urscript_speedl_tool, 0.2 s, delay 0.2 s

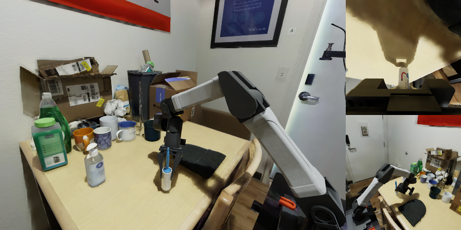R -3 352 410, -9 90 -43, 99 2 -17, 29. Camera 425, 2 33 95, 100 -5 0

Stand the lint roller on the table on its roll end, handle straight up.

speedl(in_tool([0.014, 0.004, 0.026, -0.01, 0.01, 0.00]), a=5)
rq_move(255)
